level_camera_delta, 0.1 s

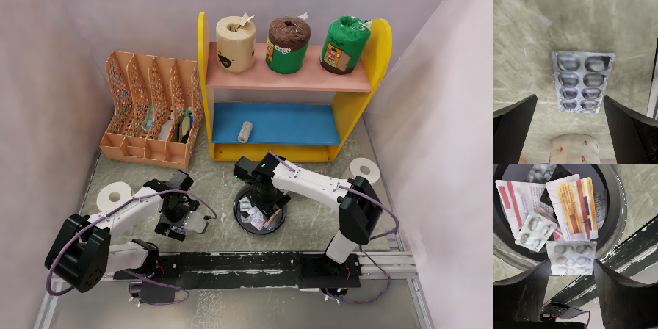R 86 848 340, 16 98 7, 63 -5 -78, 55. L -214 918 321, 14 99 -3, -31 2 -95, 86. Camera 944, 4 85 52, 100 -4 0

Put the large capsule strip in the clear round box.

R480491512504496502489 L499507490496501498500
